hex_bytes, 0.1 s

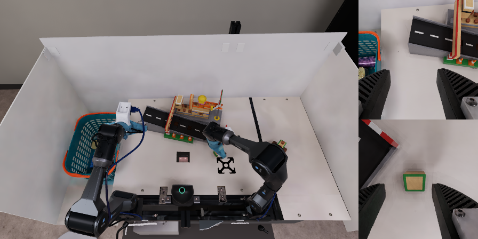R 170 956 454, 21 97 13, 46 2 -89, 61. L -217 749 478, 6 76 64, 100 1 -10, 59. Camera 1006, -2 83 56, 100 2 0

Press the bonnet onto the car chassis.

7FE8048047FA8088075928008008008008008005C0
